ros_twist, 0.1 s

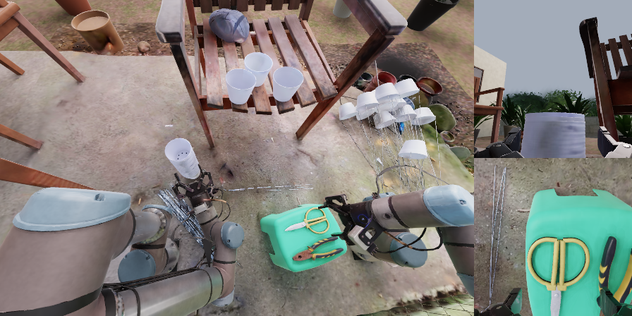R 116 -179 259, -9 37 -93, -97 -23 0, 88. L 336 326 263, 88 35 31, 38 -93 -2, 88. Camera 136 154 844, 38 -4 -93, -5 -100 3

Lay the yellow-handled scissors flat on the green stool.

right_twist: {linear: {x: 0.000, y: -0.004, z: 0.144}, angular: {x: 0.00, y: 0.00, z: 0.00}}
right_gripper: {position: 0.088}
left_twist: {linear: {x: 0.000, y: 0.000, z: 0.000}, angular: {x: 0.00, y: 0.00, z: 0.00}}
left_gripper: {position: 0.088}
